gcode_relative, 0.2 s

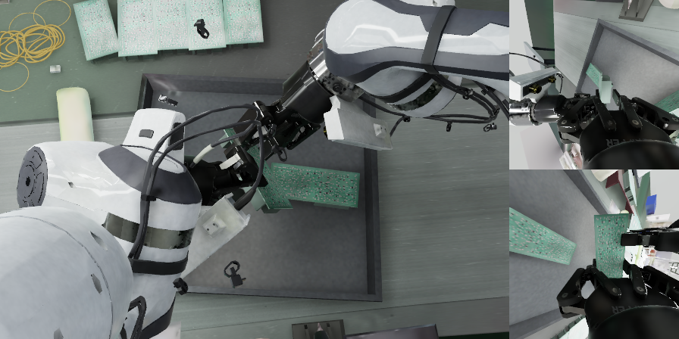R 572 -7 116, -25 70 -67, -22 63 74, 59. L 514 -4 134, 22 -63 -74, -26 69 -67, 36. Camera 148 37 959, 43 -6 -90, -13 -99 0

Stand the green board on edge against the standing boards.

T1 G91 G1 X0.0 Y0.0 Z0.0 A0.0 B0.0 C0.0 S19.2
T2 G91 G1 X0.1 Y-1.2 Z-0.5 A0.0 B-0.3 C-0.3 S36.3
